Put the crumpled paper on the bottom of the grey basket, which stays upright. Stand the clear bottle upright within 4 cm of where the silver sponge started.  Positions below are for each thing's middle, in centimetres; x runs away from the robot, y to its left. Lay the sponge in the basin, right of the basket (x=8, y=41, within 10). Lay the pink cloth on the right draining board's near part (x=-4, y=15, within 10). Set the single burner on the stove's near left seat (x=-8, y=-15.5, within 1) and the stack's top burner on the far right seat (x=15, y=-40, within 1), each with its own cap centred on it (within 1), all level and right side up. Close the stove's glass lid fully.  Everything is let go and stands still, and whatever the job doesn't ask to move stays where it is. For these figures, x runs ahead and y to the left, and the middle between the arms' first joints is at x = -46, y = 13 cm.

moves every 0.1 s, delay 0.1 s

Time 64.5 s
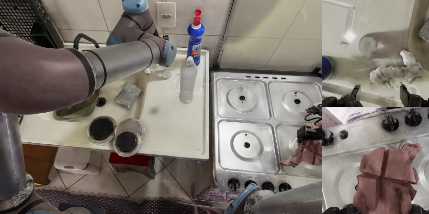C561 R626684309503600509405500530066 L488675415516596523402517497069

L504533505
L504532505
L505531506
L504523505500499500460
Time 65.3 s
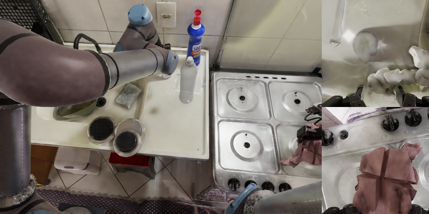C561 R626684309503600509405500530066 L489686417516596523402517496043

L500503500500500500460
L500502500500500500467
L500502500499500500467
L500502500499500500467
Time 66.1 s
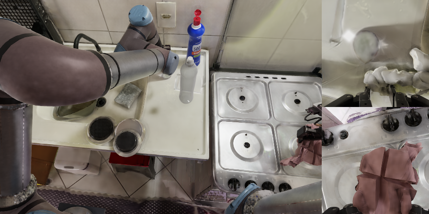C561 R626684309503600509405500530066 L490687417516596523402517496033

hold
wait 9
L499500499500500500533
L499500499500500500533
L499500499500500500533
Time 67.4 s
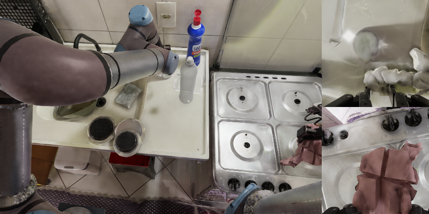C561 R626684309503600509405500530066 L490687417516596523402517496033

L499500499500500500533
L499500499500500500529
L499499500500500500515
hold
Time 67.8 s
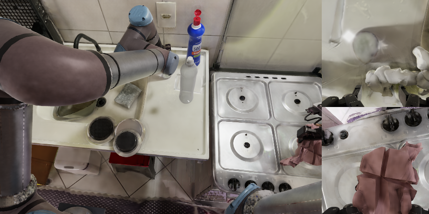C561 R626684309503600509405500530066 L490687417516596523402517496066

hold
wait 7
L501500498501506501500
L502501496501513501500
L503501494501519502500
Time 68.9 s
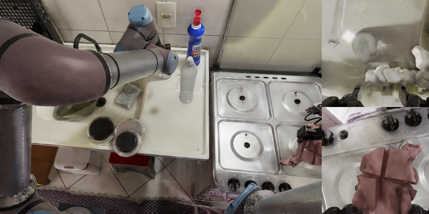C561 R626684309503600509405500530066 L489687417516596522401517498066

L504501493501523502500
L504501493501526503500
L504501492501527503500
L503501494501521502500
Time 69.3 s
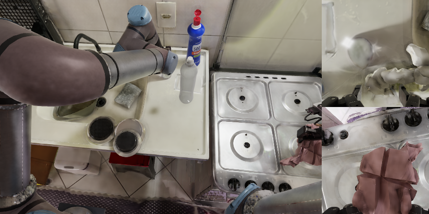C561 R626684309503600509405500530066 L490687415518596520403515518066

L502500496500514501500
L501500498500508501500
L500500499500504500500
hold
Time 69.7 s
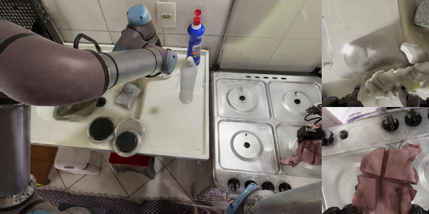C561 R626684309503600509405500530066 L491687414520596518405514529066

hold
hold
hold
hold
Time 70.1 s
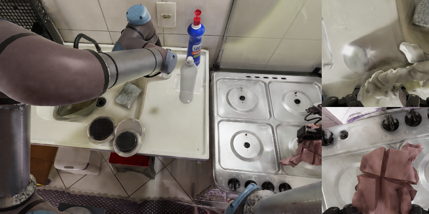C561 R626684309503600509405500530066 L491687414520596518406514530066

L499500499
L498500497
L499500497500500500460
L499500498500500500460
L499500499500500500460
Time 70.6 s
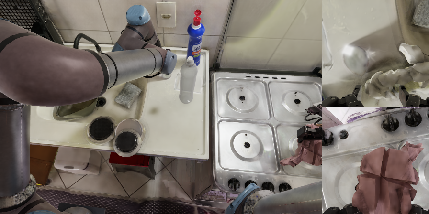C561 R626684309503600509405500530066 L490687413520596518406514530066

hold
L500500500500500500460
L500500500500500500460
L500500500500500500460
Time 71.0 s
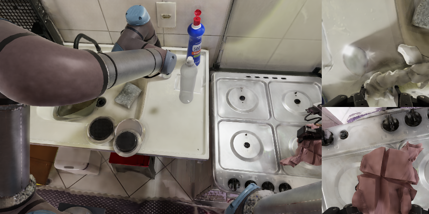C561 R626684309503600509405500530066 L490687413520596518406514530047

L500500500500500500460
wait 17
L500493499
L499486499
L496476494
L493468491
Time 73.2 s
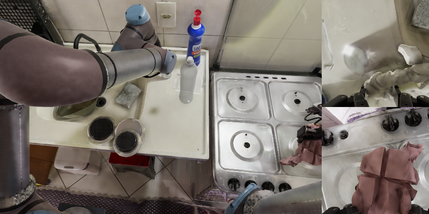C561 R626684309503600509405500530066 L490685413520596518406514530046

L488460485
L485456479
L487465482
L491475487
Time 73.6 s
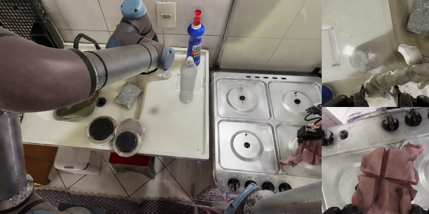C561 R626684309503600509405500530065 L487676410520596518406514530046

L494486492
L497493496
L498497498
hold
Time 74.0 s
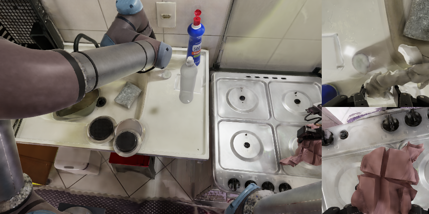C561 R626684309503600509405500530065 L486672408520596518406514530046

hold
hold
hold
hold
hold
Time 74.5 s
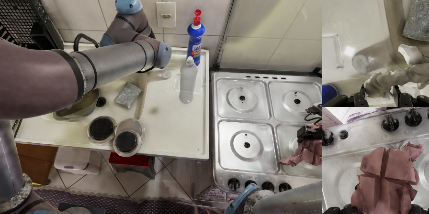C561 R626684309503600509405500530065 L486672408520596518406514530046

hold
hold
hold
hold
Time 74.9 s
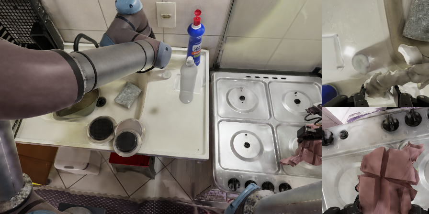C561 R626684309503600509405500530065 L486672408520596518406514530046

hold
hold
hold
hold
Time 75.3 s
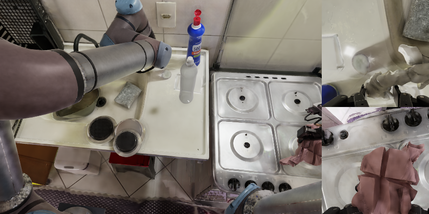C561 R626684309503600509405500530065 L486672408520596518406514530046

hold
hold
hold
hold
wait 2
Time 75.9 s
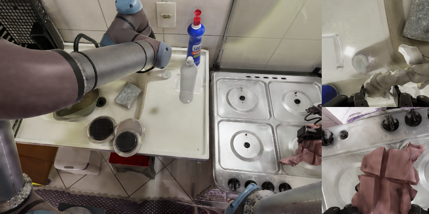C561 R626684309503600509405500530065 L486672408520596518406514530046

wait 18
R481493503501500500490 L483499481500511500490
R462485505502500499490 L466497462500522500490
R444478508503500499490 L450495444500533500490
R432474509504500499490 L439494432500540500490
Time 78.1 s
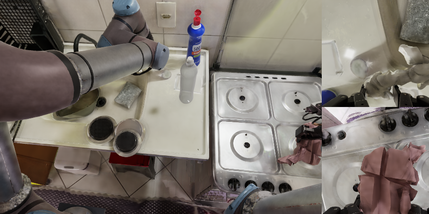C561 R621682310503599510405500530064 L481672402522596515409514540046

R426472510504500499490 L434494426500543500490
R422471510504500499490 L431494422500545500490
R421470510504500499490 L430494421500546500490
R420470510504500499490 L429494420500546499490
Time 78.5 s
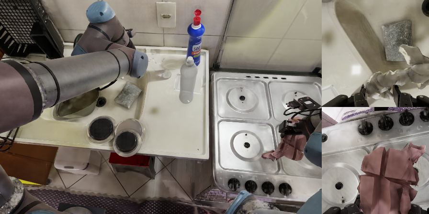C561 R603675313504599513405500530064 L465670385525597507430514570046

R420470510504500499490 L429494420500547499490
R420471510504500499490 L428494420500547499490
R420474511503499499490 L428494420500547499490
R419477512503499499490 L428494421500547499490
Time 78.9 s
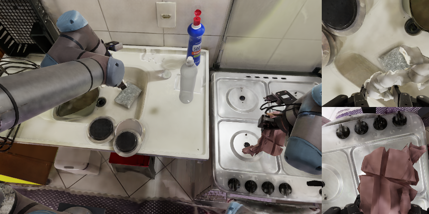C561 R584668316505599516405500530064 L448669366526596496462514591046

R418483514 L426496428500546500490
R417488515 L424499436500546500490
R417493516 L419504451500546500490
R416497516 L414508464500547500490
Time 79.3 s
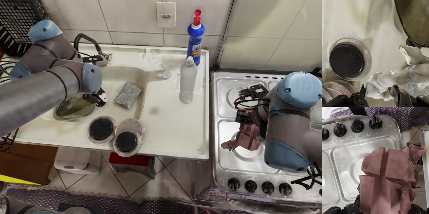C561 R565664319505598518405500530064 L430668350523596487499514599046

R416500517 L410512480499547499490
R416502517 L406516491499547499490
R416504518 L403523505499544499490
R416505518 L402529514499542499490
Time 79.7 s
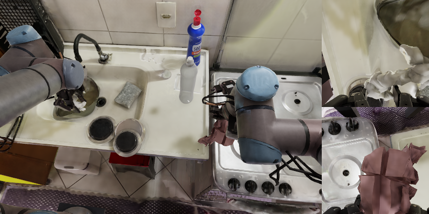C561 R545664324505598518405500530064 L408671346516596479537514592046

R420509517 L418540533500531500490
R423513516 L435550548500521500490
R435521513 L471553558500512500490
R445527511 L502553563500506500490
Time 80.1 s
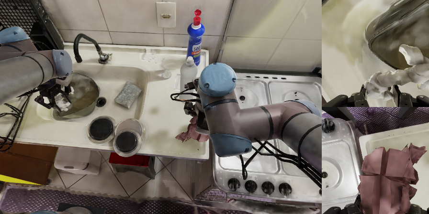C561 R526666328506598518405500530064 L390680354511596475558514580046

R461534508 L515557550500503500490
R473540506 L520561537
R484543504 L518565523
R491545502 L514568514
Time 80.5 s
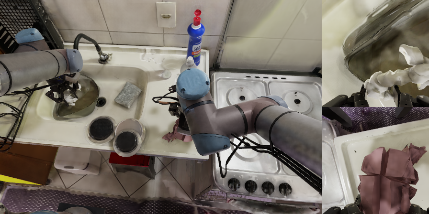C561 R517675330505598518405500530064 L393694366510596475560514579046

R495535500501500500524 L509552508500500500516
R498524499501500500524 L506537504500500500516
R499514499501500500524 L504521501500500500516
R499507499500500500524 L502511500500500500516
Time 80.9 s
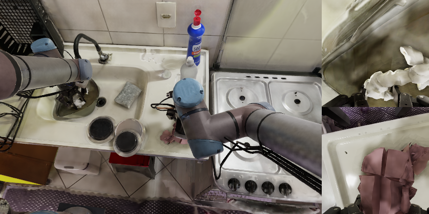C561 R516682330505598519405500530066 L395706368510596475560514579046

R499504499500500500521 L501506500500500500515
R499502499500500500506 L501503500
L501502500
hold
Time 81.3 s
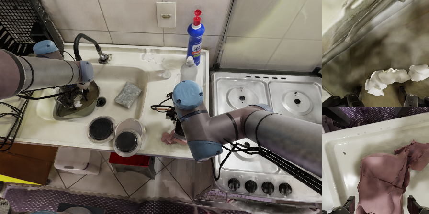C561 R516683330505598519405500530087 L395707368510596475560514579061

hold
hold
hold
hold
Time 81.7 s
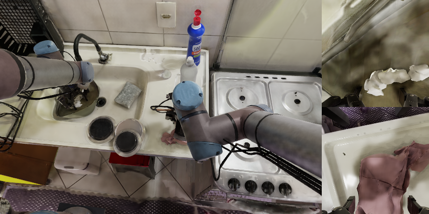C561 R516684330505598519405500530087 L395707368510596475560514579061

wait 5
R501477501 L497472498
R500455501 L494445497
R495438499503503503465 L481430483
R489428497505506507465 L468424470
R481431494509510512465 L473427452
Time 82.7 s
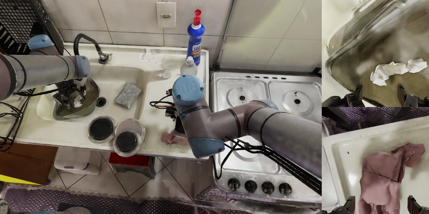C561 R516673330505598520405498531087 L393695366510596475560514579061

R474436492512513516490 L482432437
R468447489515515520478 L511436436501495501492
R464457486517517522492 L537438439503490503492
R461466483518518524500 L561441448505481505492
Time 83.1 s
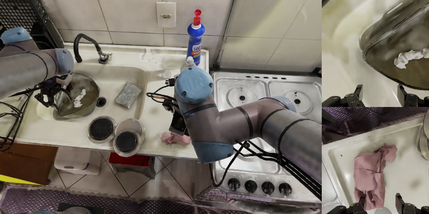C561 R509658328494595530410482540052 L390678352510597476559514580061

R459473480519519525500 L577444455507475507490
R457480475519519525500 L588450464504472510500
R457486471519519525500 L595456470501472513500
R457493466518518524500 L595471482490479517500
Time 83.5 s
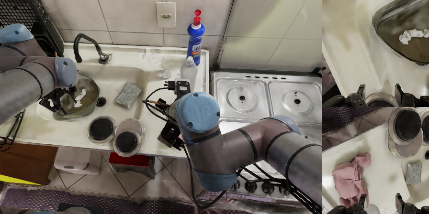C561 R499652323482587547423458549052 L409665342508598482540514590052

R458499463517517523500 L593484493480487520500
R459505460516516523500 L583498504471496521500
R459509458516516522500 L574508512465503521500
R459512456516516522500 L562516516461507520500
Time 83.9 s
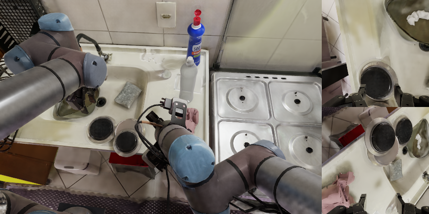C561 R489652315475574562440438551052 L431661340495594465528535590051

R459514455516516522500 L553520519460509519500
R459517453516516522500 L540523520459510519500
R458519452516517523500 L529526520458510518500
R458524454516517523500 L516528520458511518500
